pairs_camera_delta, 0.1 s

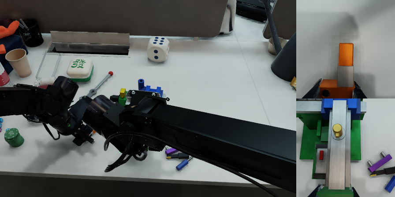R -14 90 572, 9 11 99, 99 12 -10, 34. L -205 116 711, 18 46 87, 80 44 -41, 36. Camera 616, 0 -68 -73

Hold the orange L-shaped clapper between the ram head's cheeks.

R: position x=+3 y=-11 z=+10 rotation rx=+0.1 ry=-0.4 rz=-0.1 grip=-34 | L: grip=-36
